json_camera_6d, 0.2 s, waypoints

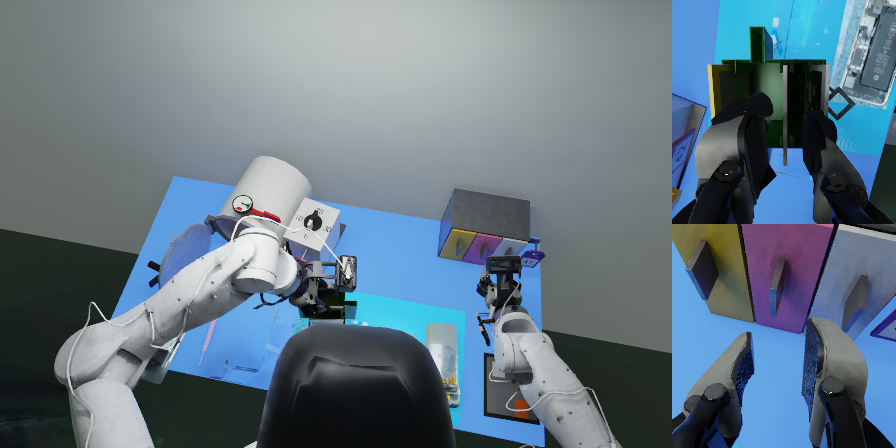R 378 110 1113, 1 -61 80, 100 -4 -5, 30. L -21 169 995, 49 43 76, -2 88 -48, 17. Camera 1167, 1 -48 -87
{"right": {"position": [0.378, 0.110, 1.113], "rotation": [-0.066, -0.794, -0.604, 0.998, -0.045, -0.050], "gripper": 0.030}, "left": {"position": [-0.021, 0.169, 0.995], "rotation": [0.870, -0.227, -0.438, -0.015, 0.875, -0.483], "gripper": 0.017}}

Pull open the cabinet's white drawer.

{"right": {"position": [0.429, 0.109, 1.127], "rotation": [0.079, -0.765, -0.639, 0.981, 0.175, -0.089], "gripper": 0.030}, "left": {"position": [-0.021, 0.169, 0.995], "rotation": [0.871, -0.225, -0.436, -0.016, 0.875, -0.484], "gripper": 0.016}}
